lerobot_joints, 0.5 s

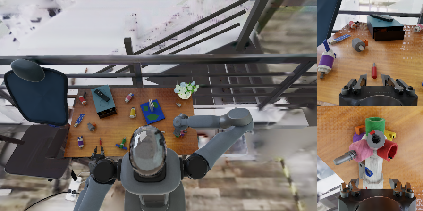R joints -142 -39 80 123 -33 -26 -65, 415 -245 43, 41 -22 -89, 50 86 2, 69. L joints 136 -68 -50 -128 -35 -5 -9, 235 392 36, 86 16 -49, 18 -98 -1, 34. Camera -157 -35 1370, 48 -1 -88, -2 -100 0
{"right_j1.pos": -141.9, "right_j2.pos": -39.5, "right_j3.pos": 80.4, "right_j4.pos": 123.2, "right_j5.pos": -33.5, "right_j6.pos": -26.1, "right_j7.pos": -65.1, "right_grip.pos": 67, "left_j1.pos": 135.7, "left_j2.pos": -67.7, "left_j3.pos": -49.9, "left_j4.pos": -128.5, "left_j5.pos": -34.9, "left_j6.pos": -5.4, "left_j7.pos": -8.5, "left_grip.pos": 33}

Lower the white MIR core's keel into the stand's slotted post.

{"right_j1.pos": -142.8, "right_j2.pos": -39.0, "right_j3.pos": 81.2, "right_j4.pos": 122.9, "right_j5.pos": -33.9, "right_j6.pos": -25.7, "right_j7.pos": -65.4, "right_grip.pos": 27, "left_j1.pos": 134.9, "left_j2.pos": -67.5, "left_j3.pos": -49.3, "left_j4.pos": -128.1, "left_j5.pos": -34.8, "left_j6.pos": -4.7, "left_j7.pos": -9.0, "left_grip.pos": 33}
